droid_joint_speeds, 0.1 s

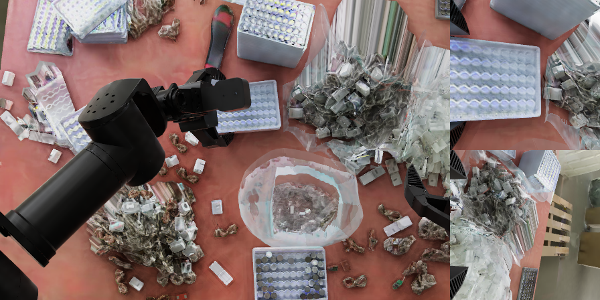R joints 29 -7 -21 -129 3 40 36, 372 -337 174, 78 20 -59, 24 -97 0, 94. L joints -35 14 -57 -62 -11 25 -40, 480 -6 8, 20 -47 -86, -98 -16 -14, 94. Camera 241 -6 956, 17 1 -99, 3 -100 0

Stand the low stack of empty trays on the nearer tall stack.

[0.00, 0.00, 0.00, 0.00, 0.00, 0.00, 0.00, 0.00, -0.30, -0.29, 0.02, 0.84, 0.23, -0.33, -0.39, 0.00]
